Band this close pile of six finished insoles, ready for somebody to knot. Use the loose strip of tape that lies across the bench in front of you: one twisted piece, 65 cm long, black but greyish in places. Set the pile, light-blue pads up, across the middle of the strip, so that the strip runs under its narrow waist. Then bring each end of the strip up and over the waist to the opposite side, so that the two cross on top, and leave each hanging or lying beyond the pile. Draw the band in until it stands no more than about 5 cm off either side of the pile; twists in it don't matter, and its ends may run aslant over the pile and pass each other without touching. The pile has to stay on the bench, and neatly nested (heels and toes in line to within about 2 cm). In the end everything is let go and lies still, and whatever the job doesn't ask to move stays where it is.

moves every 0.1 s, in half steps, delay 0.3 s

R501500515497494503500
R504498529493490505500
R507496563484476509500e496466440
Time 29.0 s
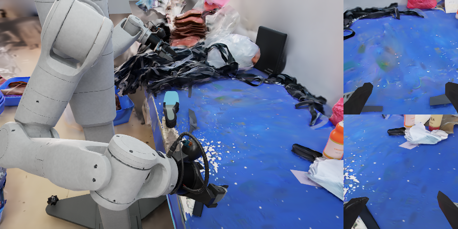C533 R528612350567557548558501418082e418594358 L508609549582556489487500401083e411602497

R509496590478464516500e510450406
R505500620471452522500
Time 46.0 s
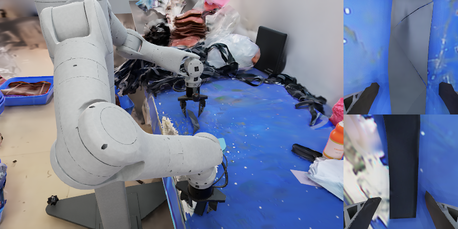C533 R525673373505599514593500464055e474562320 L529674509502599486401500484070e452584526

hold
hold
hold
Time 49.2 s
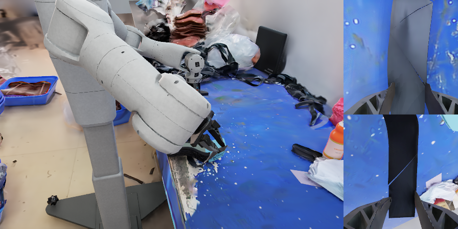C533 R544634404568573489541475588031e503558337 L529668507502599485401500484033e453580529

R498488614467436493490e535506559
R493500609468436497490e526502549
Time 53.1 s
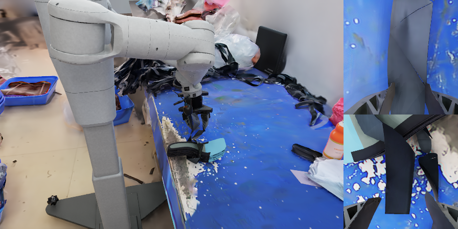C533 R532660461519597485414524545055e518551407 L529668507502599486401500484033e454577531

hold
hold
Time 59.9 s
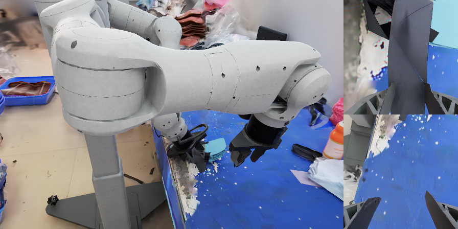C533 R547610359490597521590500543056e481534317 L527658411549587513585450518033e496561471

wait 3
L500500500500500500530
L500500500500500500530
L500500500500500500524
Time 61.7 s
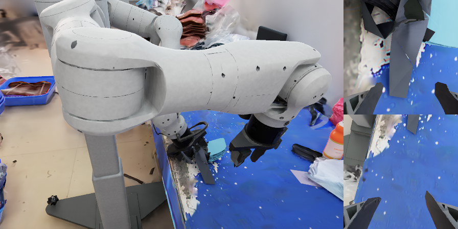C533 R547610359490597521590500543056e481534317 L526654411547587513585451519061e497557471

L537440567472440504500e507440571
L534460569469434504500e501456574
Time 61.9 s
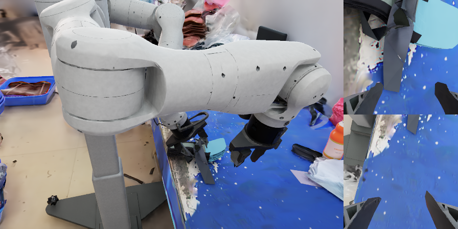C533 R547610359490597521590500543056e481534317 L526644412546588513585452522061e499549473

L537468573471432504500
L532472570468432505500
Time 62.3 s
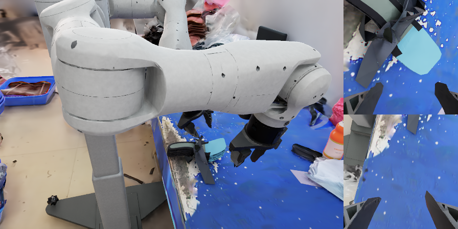C533 R547610359490597521590500543056e481534317 L531633424537592512566464566061e500539487

L526476587469432510500
L524478597471432510500
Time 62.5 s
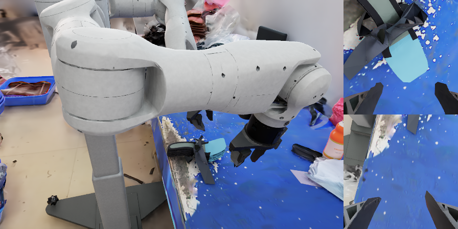C533 R547610359490597521590500543056e481534317 L535631431533594510547475584061e499539496

L522482615475430513500
L520486627478430518500
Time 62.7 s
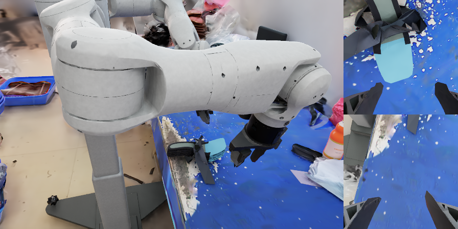C533 R547610359490597521590500543056e481534317 L537628439527596506525486596061e496539505

L520490637482432519500
L517492643484436519500
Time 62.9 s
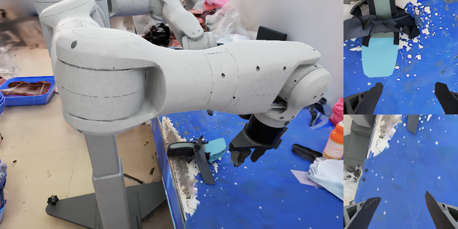C533 R547610359490597521590500543056e481534317 L539626449522598503501497600061e491539515

L512494644485436521500
L512494644487438522500
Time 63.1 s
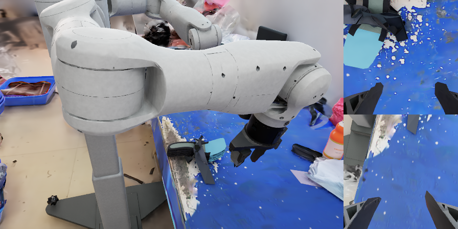C533 R547610359490597521590500543056e481534317 L541625462514599499476504597061e486539523

L513494642487440522500
L511496639485438521500
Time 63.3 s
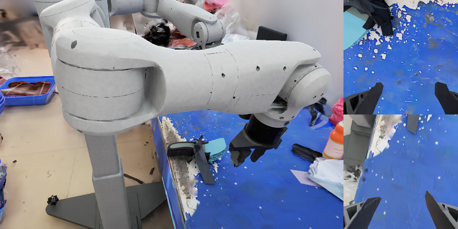C533 R547610359490597521590500543056e481534317 L542624476507600496453507588061e480539529

L510496627488446518500
L506498614490454516500
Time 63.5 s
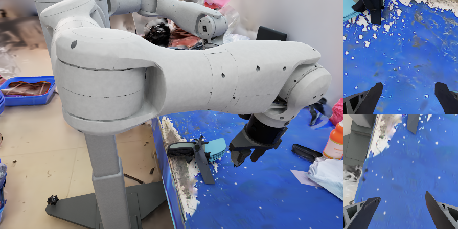C533 R547610359490597521590500543056e481534317 L543623490500600492435506575061e476539533

L506498577494468511500
L504500548496480507500
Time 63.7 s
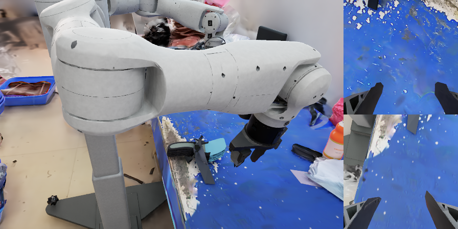C533 R547610359490597521590500543056e481534317 L544623504495599486420504559061e474540534

L501500516497492503500
L501502504e502492500
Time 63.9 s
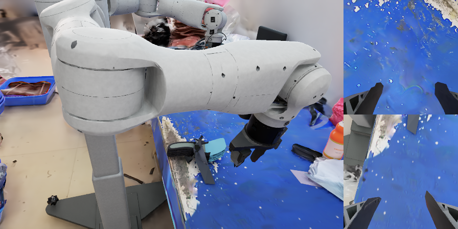C533 R547610359490597521590500543056e481534317 L545622515492598482411501546061e474540534

Le500492500
hold
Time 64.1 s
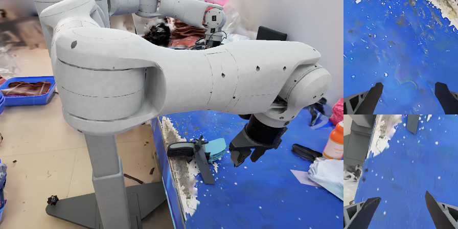C533 R547610359490597521590500543056e481534317 L545622518491598480409500541061e475540534

hold
hold
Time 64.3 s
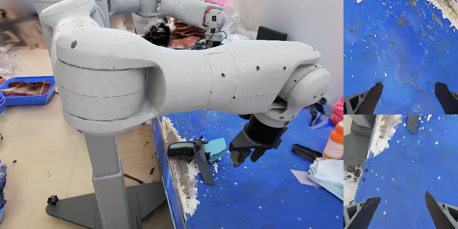C533 R547610359490597521590500543056e481534317 L545623518491597479409500541061e475540534

hold
hold
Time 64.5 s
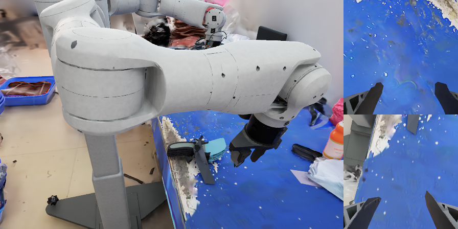C533 R547610359490597521590500543056e481534317 L545622518491597479409500541061e475540534

hold
hold
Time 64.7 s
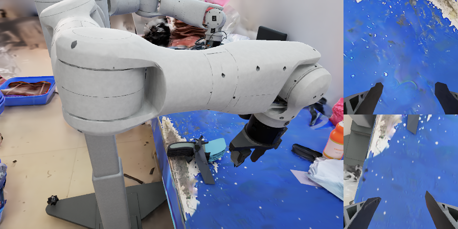C533 R547610359490597521590500543056e481534317 L545622518491597480409500541061e475540534

hold
hold
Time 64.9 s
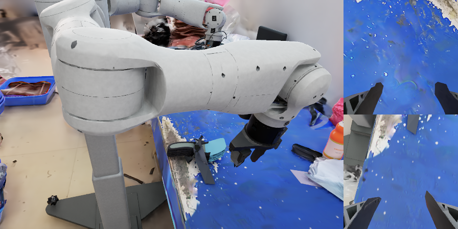C533 R547610359490597521590500543056e481534317 L545622519491597480409500541061e475540534

hold
hold
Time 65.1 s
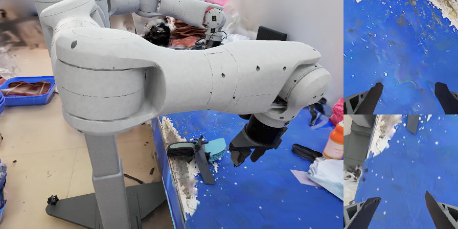C533 R547610359490597521590500543056e481534317 L545622519491597480409500541061e475540534

hold
hold
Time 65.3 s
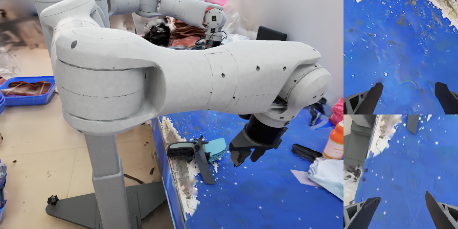C533 R547610359490597521590500543056e481534317 L545622519491597480409500541061e475540534

done
